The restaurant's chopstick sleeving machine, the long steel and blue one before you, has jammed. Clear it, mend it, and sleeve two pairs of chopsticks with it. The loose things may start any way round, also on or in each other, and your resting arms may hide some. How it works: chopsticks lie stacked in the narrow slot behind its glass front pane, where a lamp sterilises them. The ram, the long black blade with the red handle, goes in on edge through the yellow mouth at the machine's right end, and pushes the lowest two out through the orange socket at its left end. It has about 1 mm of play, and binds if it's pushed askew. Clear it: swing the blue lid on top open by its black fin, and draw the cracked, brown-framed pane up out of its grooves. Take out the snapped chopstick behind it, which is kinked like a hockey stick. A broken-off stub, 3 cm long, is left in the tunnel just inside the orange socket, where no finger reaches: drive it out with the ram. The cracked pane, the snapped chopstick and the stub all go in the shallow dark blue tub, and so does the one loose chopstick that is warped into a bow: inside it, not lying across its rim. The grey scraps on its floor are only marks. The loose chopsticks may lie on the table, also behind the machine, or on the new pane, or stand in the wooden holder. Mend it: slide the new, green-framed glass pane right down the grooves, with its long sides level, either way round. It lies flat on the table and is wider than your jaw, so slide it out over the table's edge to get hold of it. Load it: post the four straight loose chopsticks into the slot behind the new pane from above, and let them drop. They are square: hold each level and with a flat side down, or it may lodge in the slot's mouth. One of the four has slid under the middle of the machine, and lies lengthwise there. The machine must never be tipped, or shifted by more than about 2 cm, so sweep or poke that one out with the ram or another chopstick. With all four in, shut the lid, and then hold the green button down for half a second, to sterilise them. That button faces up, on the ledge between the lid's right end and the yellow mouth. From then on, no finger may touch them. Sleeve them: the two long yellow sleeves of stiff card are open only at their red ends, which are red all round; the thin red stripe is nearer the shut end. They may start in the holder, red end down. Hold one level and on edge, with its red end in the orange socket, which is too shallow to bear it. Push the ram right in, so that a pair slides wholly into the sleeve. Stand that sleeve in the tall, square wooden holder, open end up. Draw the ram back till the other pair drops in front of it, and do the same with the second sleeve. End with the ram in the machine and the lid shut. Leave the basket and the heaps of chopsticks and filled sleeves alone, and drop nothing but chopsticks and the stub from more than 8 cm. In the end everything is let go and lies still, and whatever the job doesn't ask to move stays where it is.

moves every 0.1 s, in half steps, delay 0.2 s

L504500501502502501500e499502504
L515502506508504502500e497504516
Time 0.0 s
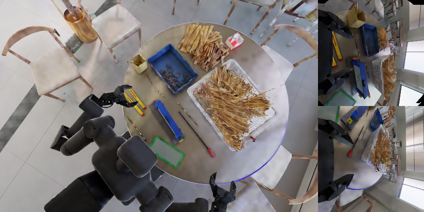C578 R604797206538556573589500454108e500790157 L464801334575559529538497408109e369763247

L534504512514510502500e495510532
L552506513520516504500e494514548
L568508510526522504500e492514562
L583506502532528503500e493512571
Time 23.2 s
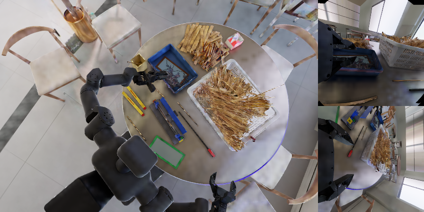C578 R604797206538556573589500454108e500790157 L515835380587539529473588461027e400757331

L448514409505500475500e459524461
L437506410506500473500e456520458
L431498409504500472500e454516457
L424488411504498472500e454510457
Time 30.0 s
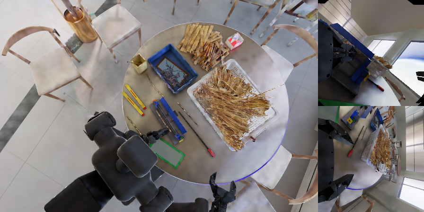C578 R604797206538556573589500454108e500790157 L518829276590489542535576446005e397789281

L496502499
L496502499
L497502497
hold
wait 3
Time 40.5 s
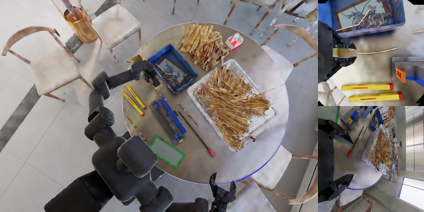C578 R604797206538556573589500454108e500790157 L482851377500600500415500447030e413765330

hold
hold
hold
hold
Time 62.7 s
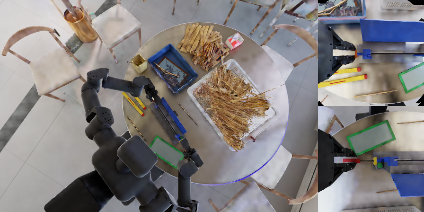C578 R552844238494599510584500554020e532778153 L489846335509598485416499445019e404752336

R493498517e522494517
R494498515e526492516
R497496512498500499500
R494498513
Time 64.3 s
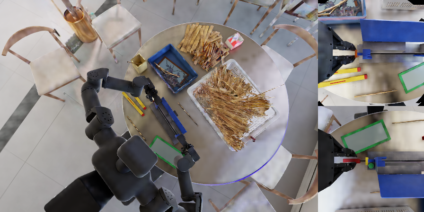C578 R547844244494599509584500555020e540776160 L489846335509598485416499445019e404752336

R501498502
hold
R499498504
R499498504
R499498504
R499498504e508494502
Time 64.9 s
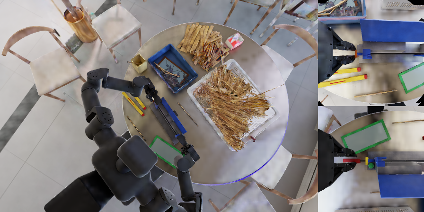C578 R547844244494599509584500555020e541776160 L489846335509598485416499445019e404752336

R499498504e508494502
hold
hold
hold
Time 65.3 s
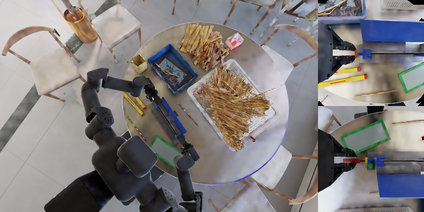C578 R547844244494599509584500555020e541776160 L489846335509598485416499445019e404752336

L502500501500500500482
L502500501500500500482
L500500500500500500489
hold
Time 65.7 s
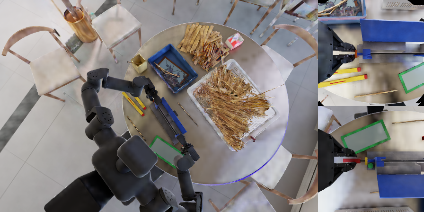C578 R547844244494599509584500555020e541776160 L489846335509598485416499445004e404752336

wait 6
R501502496 L496500507
R502506494 L492500514
R508506486 L484500525
R513504479 L481498530
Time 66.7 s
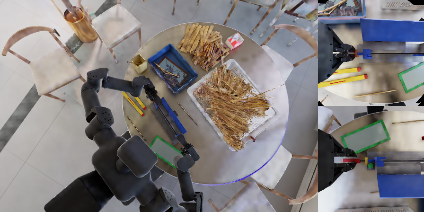C578 R547844244494599509584500555020e541775159 L489846336509598485416499446004e404751336

R516504474 L481494530
R516506474 L481488528
R515508469 L483482522
R517508465 L486478519
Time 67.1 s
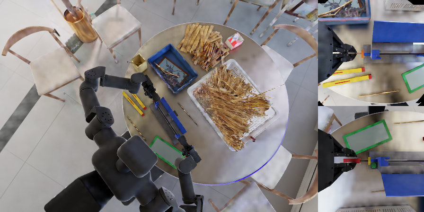C578 R550844241494599510583500555020e541773156 L485845342509598485416500445004e402749336

R519508464 L493486510
R519508464 L499492502
R520508462
R520508460
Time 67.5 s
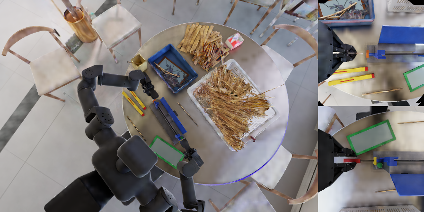C578 R553844236494599510583499555020e541771150 L484842344509599486416500445004e400747337

R520510460
R520510462
R520510462
R520508462
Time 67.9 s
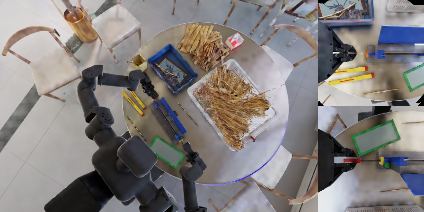C578 R557844230494599510583499555020e541767145 L484842344509599485416499445004e400746337

R518508460
R518510460
R524510455
R528510448
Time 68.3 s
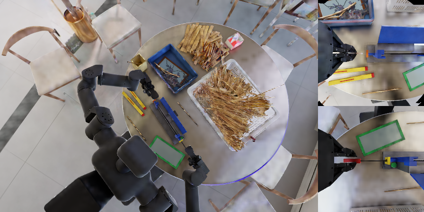C578 R561843225494599510583499556020e540762139 L484842344509599485416499445004e400746337

R533510439
R537510432
R540510428
R538510428
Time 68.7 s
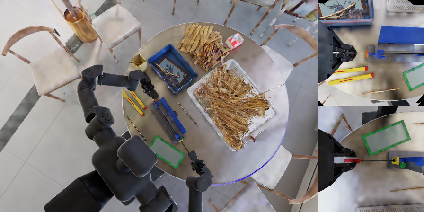C578 R567843216494599511583499556020e540755133 L484842344509599485416499445004e400746337

R536510427
R536510427
R536512427
R536512427
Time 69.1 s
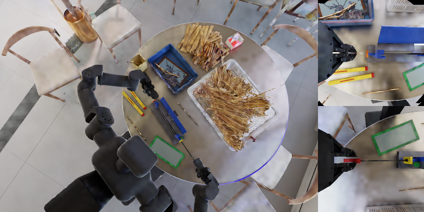C578 R575843205494599511583499556020e540746128 L484842344509599485416499445004e400746337

R534512427
R534510427
R534510427
R531512430
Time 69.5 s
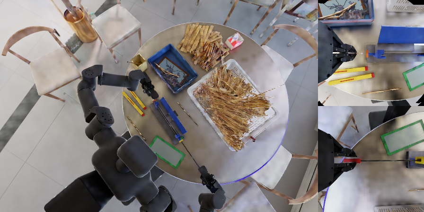C578 R583843193495599510583498556020e538741124 L484842344509599485416499445004e400746337

R517512451
R511514464
R510516467501502504500
R506514473501502504518
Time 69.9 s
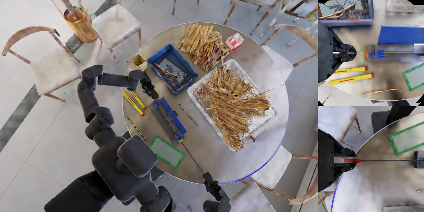C578 R588844185495599510583499556020e536740123 L484842344509599485416499445004e400746337

R501510484499502502518
R497506491498502501514
R497508491498502501506
R495508490
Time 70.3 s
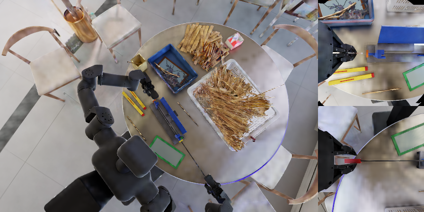C578 R589844183494599510583499556036e536740123 L484842344509599485416499445004e400746337

R495508488
R497506491
R497504495
R497490497
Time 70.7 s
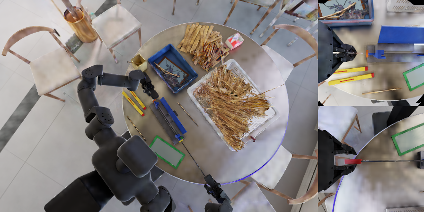C578 R589845182494599510583500555037e536740122 L484842344509599485416499445004e400746337

R497480497
R502476501
R502486501
R502488501
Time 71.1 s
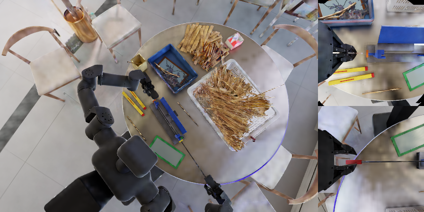C578 R588842182493599510583500555037e535740122 L484842344509599485416499445004e400746337

R501488498
R501488498
R500488500
R500490500
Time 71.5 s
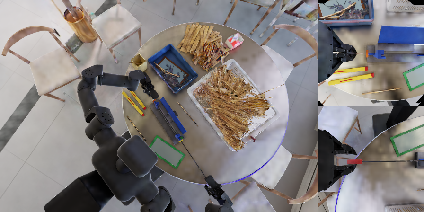C578 R589840182493599510583500555037e534740121 L484842344509599485416499445004e400746337

R500490500
R500490500
R500494500
hold
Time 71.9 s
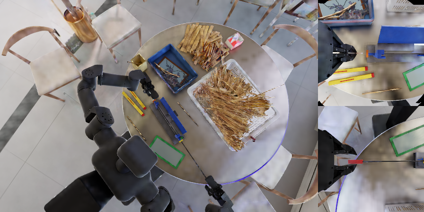C578 R588838182493599510583500555037e533740121 L484842344509599485416499445004e400746337

hold
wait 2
L505500506502500499497e500500500
L520496516506504493497e504504499
L543490532512508487497e508508500
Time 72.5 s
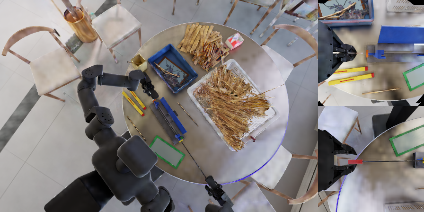C578 R588837182493599510583500555037e533740121 L484842344509599486416500445004e400747337

L562486545518512482497e515514500
L577478556523516480497e521520500
L593468567528518475497e525522499
L602458572531520472497e528526498
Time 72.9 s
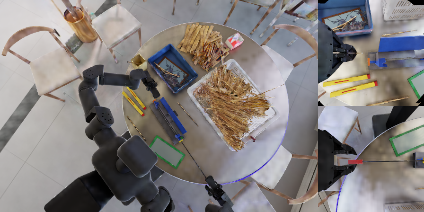C578 R588837182493599510583500555037e533740120 L495838354520598497413516454004e403749337

L604452573535524473497e532528497
L600450571537524475497e535530496
L595448568536524477497e537530494
L590446569538526478497e540530493
